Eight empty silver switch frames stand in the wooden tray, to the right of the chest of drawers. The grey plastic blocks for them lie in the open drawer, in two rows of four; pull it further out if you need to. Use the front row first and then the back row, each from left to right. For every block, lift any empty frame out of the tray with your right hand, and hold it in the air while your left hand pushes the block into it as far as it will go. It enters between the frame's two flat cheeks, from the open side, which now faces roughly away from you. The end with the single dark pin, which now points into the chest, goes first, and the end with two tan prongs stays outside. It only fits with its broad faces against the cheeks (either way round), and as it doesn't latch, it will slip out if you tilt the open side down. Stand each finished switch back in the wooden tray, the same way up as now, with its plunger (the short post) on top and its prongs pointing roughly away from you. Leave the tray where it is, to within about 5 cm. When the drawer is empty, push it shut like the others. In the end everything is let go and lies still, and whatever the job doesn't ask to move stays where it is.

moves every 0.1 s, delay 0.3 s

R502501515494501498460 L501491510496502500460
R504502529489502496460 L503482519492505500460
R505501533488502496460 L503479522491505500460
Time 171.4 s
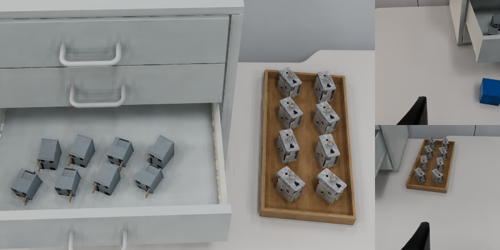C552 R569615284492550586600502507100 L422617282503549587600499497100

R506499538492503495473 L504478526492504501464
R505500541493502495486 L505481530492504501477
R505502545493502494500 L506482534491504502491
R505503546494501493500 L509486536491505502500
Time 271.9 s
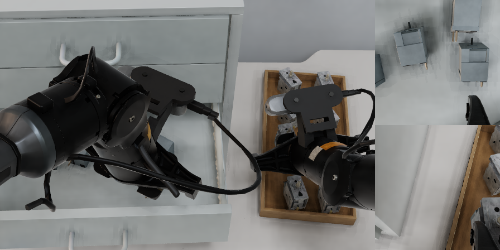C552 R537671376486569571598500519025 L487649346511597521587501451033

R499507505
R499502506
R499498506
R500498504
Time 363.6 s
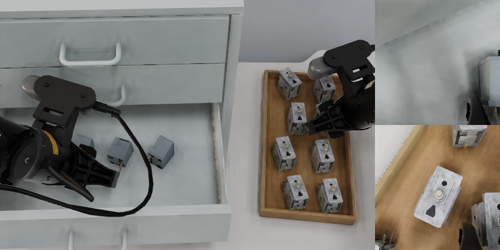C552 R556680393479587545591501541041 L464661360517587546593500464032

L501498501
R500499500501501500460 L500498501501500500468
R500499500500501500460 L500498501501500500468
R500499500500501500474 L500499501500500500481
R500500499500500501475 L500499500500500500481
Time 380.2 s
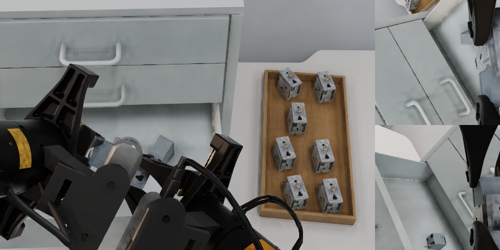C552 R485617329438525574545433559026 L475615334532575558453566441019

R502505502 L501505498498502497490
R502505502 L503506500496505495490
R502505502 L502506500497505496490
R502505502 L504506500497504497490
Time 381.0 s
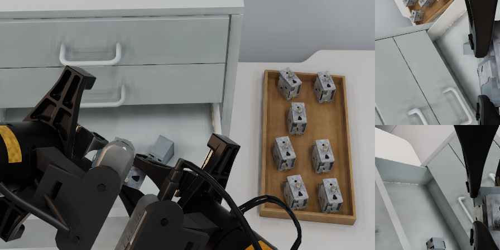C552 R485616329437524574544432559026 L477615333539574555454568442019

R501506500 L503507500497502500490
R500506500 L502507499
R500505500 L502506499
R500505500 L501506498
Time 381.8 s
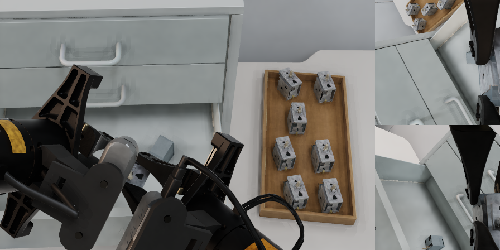C552 R486616329438524574545433559026 L478616334543573553455568443019

R500505500 L501506498
R500505500 L501505498
R499505499 L500505498
R499504499 L500504498
R499504500 L500504498
R499504500 L500504498
R499504499 L500504498
R499504499 L500504498
R499504500 L500503498
R499503499 L500503498
R499503500 L500503498
R499503500 L500502498
R499503500 L500502498
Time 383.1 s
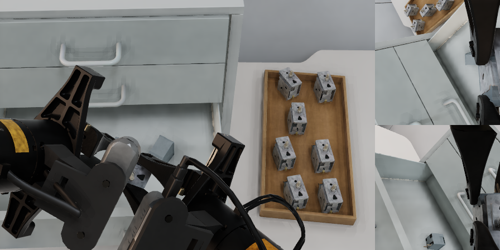C552 R486617329438525574545433559026 L479617334543574552455568442019

R499503500 L500502498
R499503500 L500502498
R499503500 L500502498
R499503500 L500502498
R499502500 L500502499
R499502500
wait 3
L500500499500500500514
L500500499500500500514
L500500499500500500512
R499498499 L496499503
R500497500 L492499506501497500500
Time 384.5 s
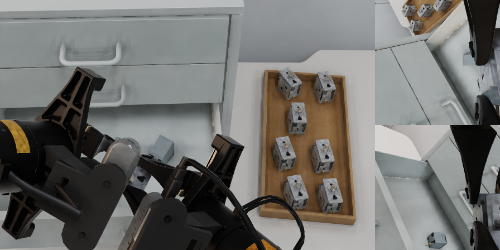C552 R486618330438526574544433560026 L479618333543575551454567442026

R501497500 L493499506501497500500
R501498500 L493499506
R501498500 L487497505501497500500
R501498500 L481494504501497500500
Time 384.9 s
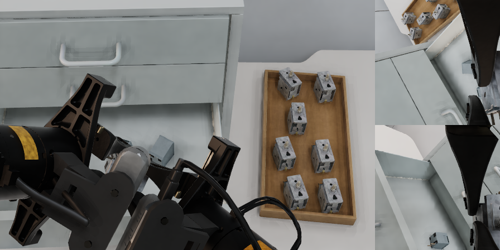C552 R485618329438526574544433560026 L481618332544575550453566442032

R502498500 L477492503501497500500
R502498501 L476490501
R502498501 L481493501
R502498501 L486497501
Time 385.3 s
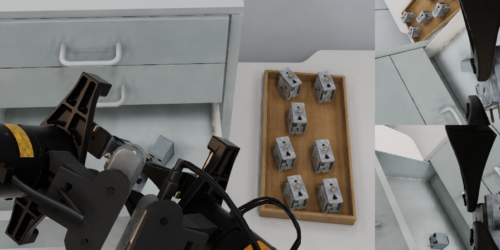C552 R485618329438526574544433560026 L479617332544575550454566441032

R502498501 L489499502501498500474
R502498501 L490500502501498500474
R502498500 L490499503501498500486
R501498500 L490499503
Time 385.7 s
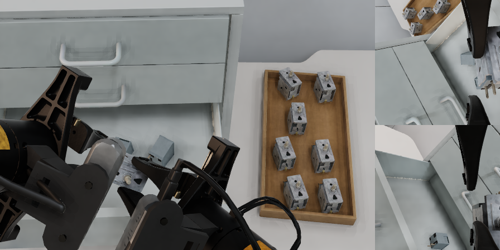C552 R485618329438526574544433560026 L477615332544574550454567441026

L490499503
R501499500 L491499503
R502499500 L491499503
R502498501 L495501503
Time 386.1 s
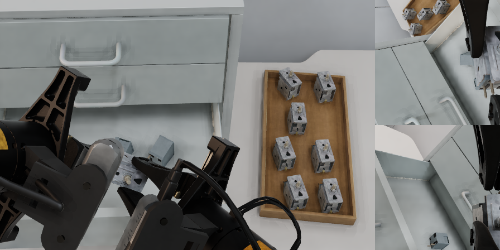C552 R485618329438526574543433560026 L476615331545574550454567441002

R501499501 L500504502
R501499500 L502506503501497501500
R501498500 L503507504502497501500
R501498500 L503507506502497501500
R501498500 L504508505
R501498500 L503507504
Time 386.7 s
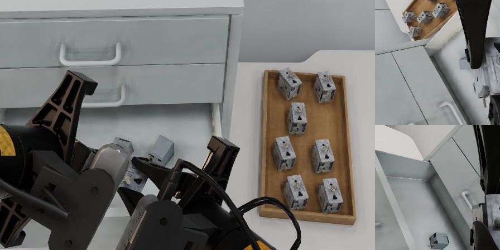C552 R485618329438526574543433560026 L478616331545574550455567441002

R500497500 L501506503
R500497499 L497503502
R499496499 L493501503
R499496499 L491500503
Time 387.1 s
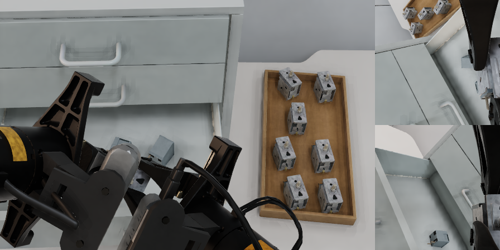C552 R486619330438526574544433560026 L479617331543574551455567441002

R499496499 L489499503
R500496499 L486498503
R500497499 L485497503
R500497500 L484496503
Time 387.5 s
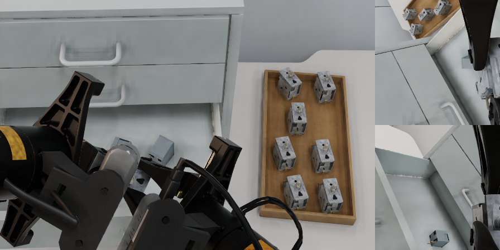C552 R486619330438527574544433560026 L479617331544574551455567441002

R500497500 L486496503
R500497500 L489496503
R500497500 L491497503
R500497500 L491498504
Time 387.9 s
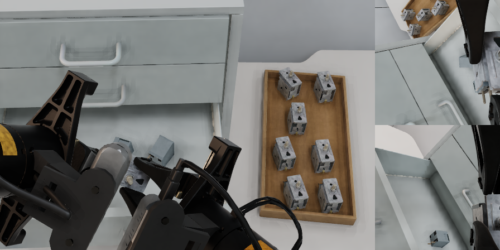C552 R486619329438526574543433560026 L477616331544575550454566441002

R500497500 L491497504
R500497500 L491497504
R500498500 L491497504
R500498500 L491497504
R500498500 L491497504
R500498500 L493498503
R501498500 L495499501
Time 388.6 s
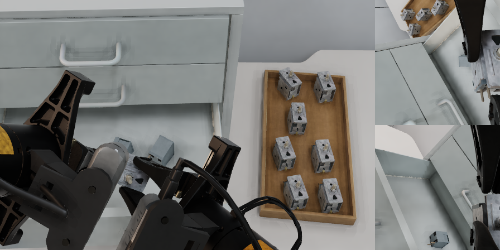C552 R485618329438526574544433560026 L477616331544575550454566441002

R501498500 L497500501
L498501501
L498502500
L498502500
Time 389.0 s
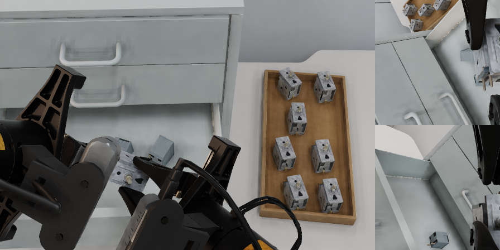C552 R485618329438526574544433560026 L475615332544574551455567441002

L498501500
L498501500
L498501500
L498501501
L498501501
L499502500
L499502500
hold
R513507504498502501490 L492498501
R526512509496504501490 L485494501
R535515517491507503490 L487495501500500500531
R537515523488509504490 L494497500500500500531
R533513523488508504490 L499498500500500500518
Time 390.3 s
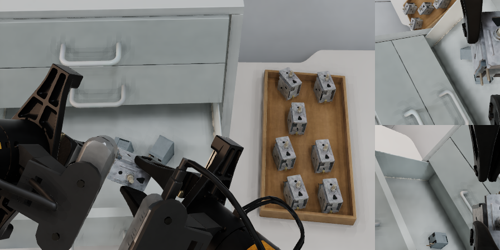C552 R487618330438526574545434560026 L474615332543574551455567441002

R532515523487509503490 L500500502498495497500
R533517523485510503490 L499502503495490495500
R531517521486510503490 L499503504494488494500
R532515522486511505490 L499504506493486493500
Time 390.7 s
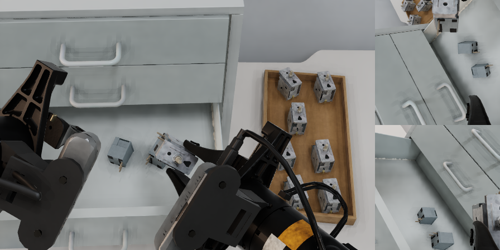C552 R498621337444530577554442562026 L472614332543574551455567440032

R533513524486512505490 L500506507493485493500
R529512522487510505490 L501507507493486494500
R529515522486511504490 L502508508493486494500
R531518523485512504490 L502508509493485493500
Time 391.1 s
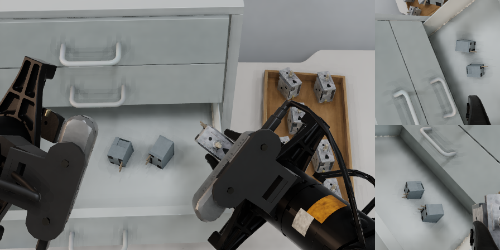C552 R509626344452539578564454562026 L471614333542575551468565431032

R527518520486511503490 L502506509495487494500
R528520521486512504490 L503506510495486493500
R529521523485513504490 L504506510494484493500
R526519520487511503490 L503506510495486493500
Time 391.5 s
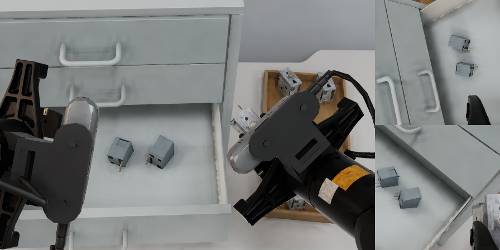C552 R519629351459547579574466558026 L471617333539577550484559421032

R527521521486512503490 L503507510495486493500
R529523522486513503490 L504507510495485493500
R526521520487512503490 L504507510496486494500
R526522521487513503490 L504508510495486494500
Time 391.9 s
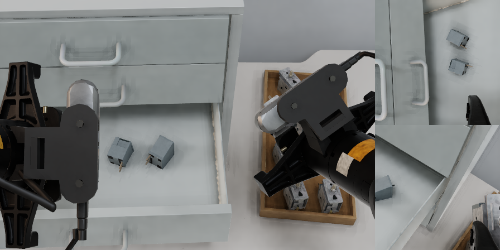C552 R527633358467555577583478552026 L471619335536579550501553416032

R527524523487514503490 L504508511495485493500
R525523521488513503490 L504507510496487493500
R525525522488514503490 L505508510496486493500
R525527524488515502490 L505509511496486493500
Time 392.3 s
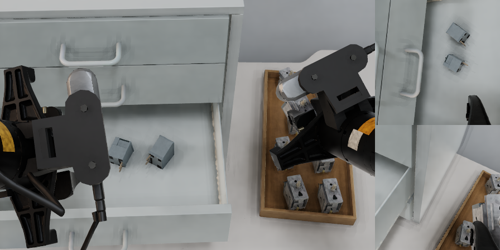C552 R535638365475563574590487542026 L472622336533580550518546413032

R524526523488514502490 L505509510496486494500
R524528524489515502490 L505509510496486494500
R524531526489515501490 L505509510497486494500
R523532526489516502490 L505509511497486494500
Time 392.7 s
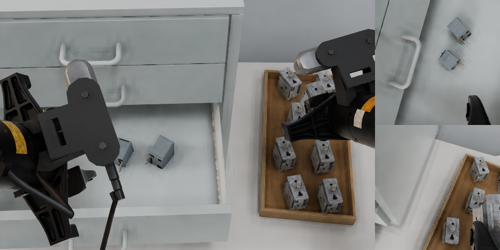C552 R543644373483570570596495528026 L472625338531582549535538414032

R522535526490516501490 L506509511497487494500
R520536525491515500490 L506510510497487494500
R519538525491516500490 L506510510497487494500
R516529517493512499490 L506507509498490495500
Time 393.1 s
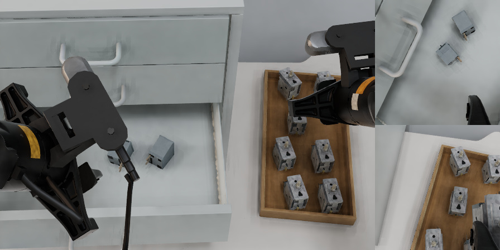C552 R549653382492576564599499513026 L473629339527583548550530419032

R512518508495507499490 L506510510497488494500
R508509501496503499490 L507514511496484493500
R506505499497502499490 L508518512495480492500
R506505498 L508520512494479492500
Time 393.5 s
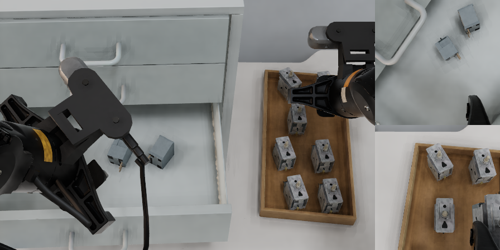C552 R553662389500580560600500499026 L473632340525585547563523426032

R505506498 L508522512495479492500
R505507498 L508523511495479492500
R505506498 L508524513495479492500
R505506498 L508523514496482493500
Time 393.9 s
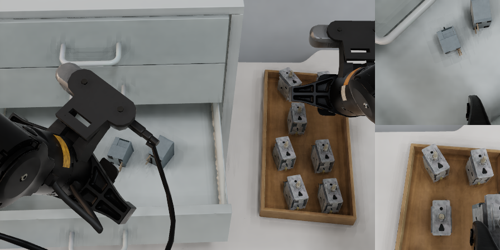C552 R554662390501581559600500498026 L474638342521587545579512440032

R505507498 L507517512498488495500
R505507498 L506513513500493497500
R505506498 L505510514502497498500
R505506498 L505509515
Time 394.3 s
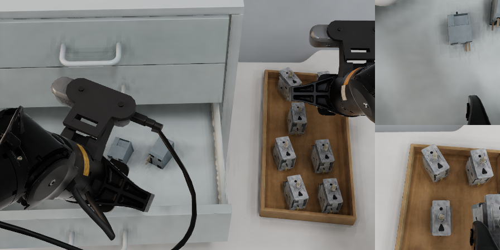C552 R554662390501581559600500498026 L475647345516589542591503459032

R505506498 L504508514
R505506498 L503507514502499499500
R505506498 L502506513
R505506498 L502506513
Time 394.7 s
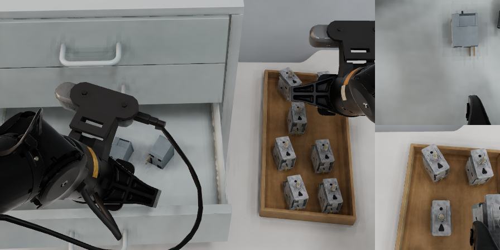C552 R554662390501581559600500498026 L476650347516589542593501464032

R504506498 L502506513
R503504498 L502504511
R501502499 L502502509
L502500507
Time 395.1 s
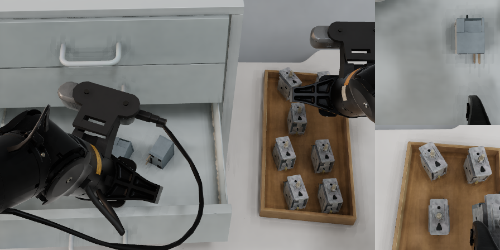C552 R554663390502581558600499497026 L477653349516589542594500465032

L502500507
L502500505
L501500504
L501500504
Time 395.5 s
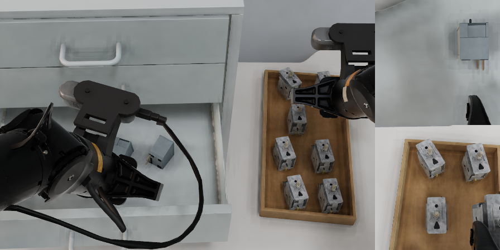C552 R555664389503582558600499497026 L477653351516589542594500465032

L501500504
L501500504
L501500504
L501500504
L501500503
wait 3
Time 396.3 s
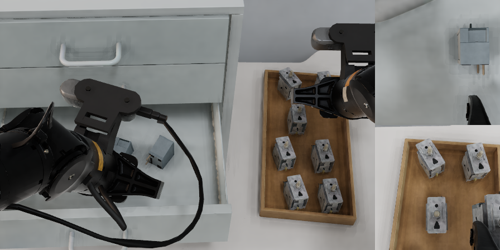C552 R555664389503582557600499496026 L477653352516589543594500465032

hold
R500513502496500500490
R500526504492500500490
R500531505491499500490
R499531503491499500490
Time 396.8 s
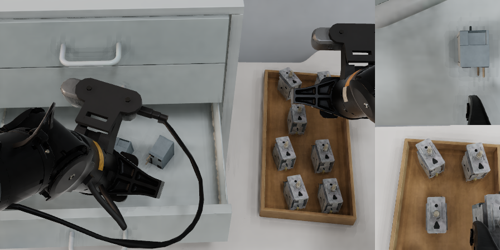C552 R555664390503582557600499496026 L477653352516588544593501464032

R499523503494499500490
R499516503
R499511503
R499509503
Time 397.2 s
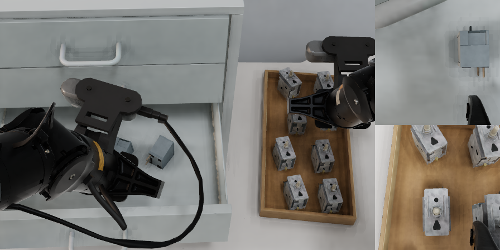C552 R555675390502587548600500496026 L477653352516588544593501464032

R499504504
R499499505
R499499504
R499499504
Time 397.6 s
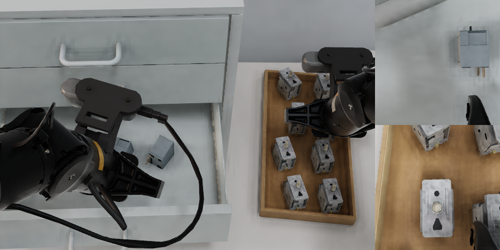C552 R555680390502589545600499496026 L477653352516588544593501464032

R499498504502499500517
R500499503502499500517
R500499503502499500513
R500499502
hold
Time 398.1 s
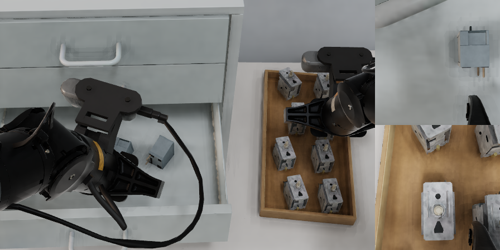C552 R555680390502589546600500496034 L477653352516588544593501464032

hold
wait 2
R498485495
R497470489500498499500
R491466501502493499500
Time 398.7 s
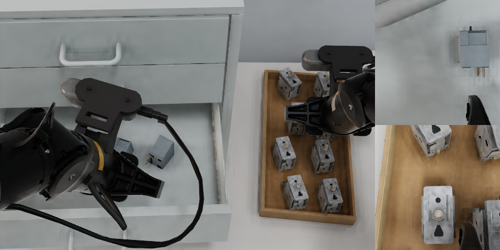C552 R555679391502588547600500497041 L477653352516588544593501464032

R486470516503489499500
R481482526503485500500
R481491526502484501500
R484499522500485500500
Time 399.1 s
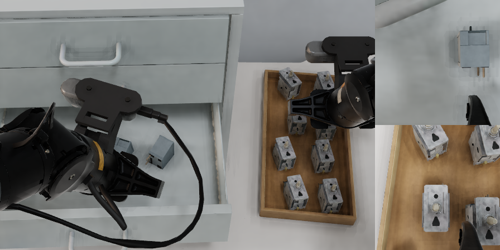C552 R555672391501587549600499500041 L477653352516588544593501464032

R488503513499489500500
R492502511500490500500
R494501510501489501500
R494499511501489501500
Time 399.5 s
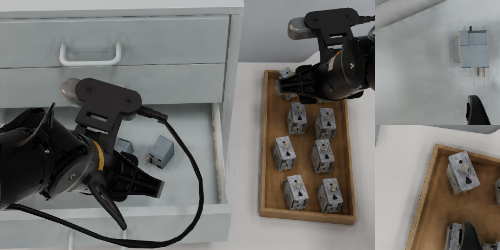C552 R549669400492586551599500516041 L477653352516588544593501464032

R494499509500490501500
R495499507500492501500
R496499506501490501500
R496499507501487502500
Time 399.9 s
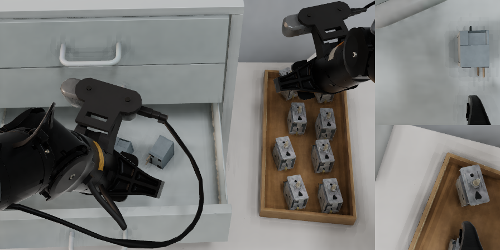C552 R547669403486585551596500527041 L477653352516588544593501464032

R497498508502485502500
R497498505501489502500
R497498501501493501500
R496499500500497501500
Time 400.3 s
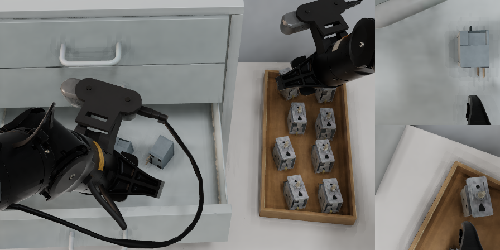C552 R546669406480584551593500536041 L477653352516588544593501464032

R496499499
R497499499
R497499499
R497499499
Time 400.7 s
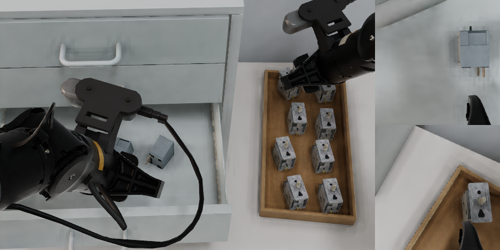C552 R546669407475583550590500545041 L477653352516588544593501464032

R497499499
R497499499
R498499500
hold
hold
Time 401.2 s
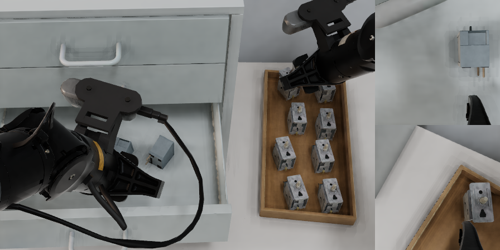C552 R546669407474583549589501545041 L477653352516588544593501464032

hold
hold
R496507505499500499500 L500504507
R494513509498500499500 L499507512
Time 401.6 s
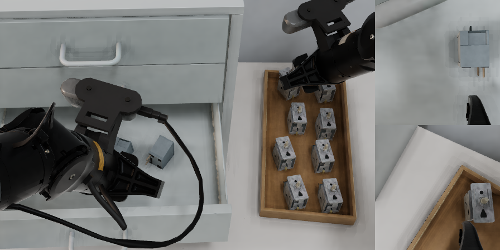C552 R546669407474583549589501545041 L477653352516588544593501464032

R496515509497500498500 L499508513
R496516505497500498500 L499508512
R496514504 L500507510
R496511504 L500506509
R496508503 L500504506
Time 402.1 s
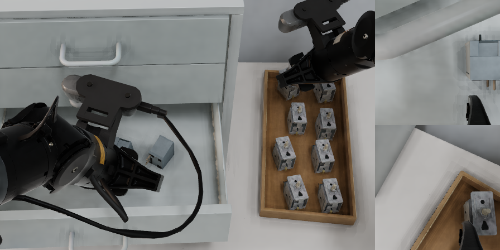C552 R545672410474583549589502545041 L477655355515588544594501465032

R497507502 L501504506
R497507502 L501504506
R497508502 L501505506
R497508502 L500505506
